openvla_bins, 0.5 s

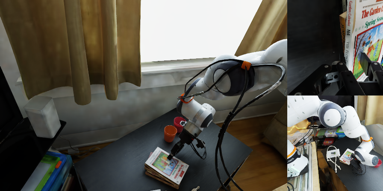R 146 336 955, -60 80 4, -36 -23 -90, 32. Camera 872, 6 -80 -60

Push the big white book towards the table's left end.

127 103 106 128 128 128 0
